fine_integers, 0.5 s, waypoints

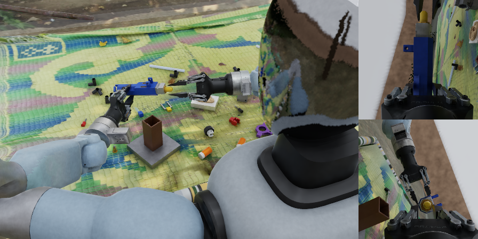R 583 16 247, 27 96 -7, 42 -5 91, 27. L 650 134 226, 83 -56 -3, -13 -14 -98, 36. Camera -243 272 883, 71 -24 -66, -32 -95 0
58333,1615,24663,-7723,-20924,-20643,2727,64991,13436,22606,-10610,16184,-17423,3587

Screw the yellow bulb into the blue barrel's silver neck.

58522,1550,25263,-6875,-21765,-20825,2820,65000,13496,22594,-10601,16175,-17411,0
